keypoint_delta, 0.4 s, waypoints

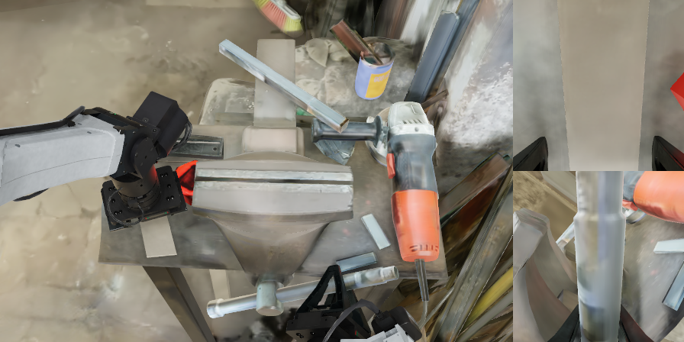R 105 607 228, 20 10 98, 59 78 -20, 21. L -170 702 373, -6 99 14, 95 1 31, 68. Camera 716, 0 84 54, 100 0 0

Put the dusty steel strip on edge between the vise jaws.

R434452500473525499464468512 L501509500495500501504500505
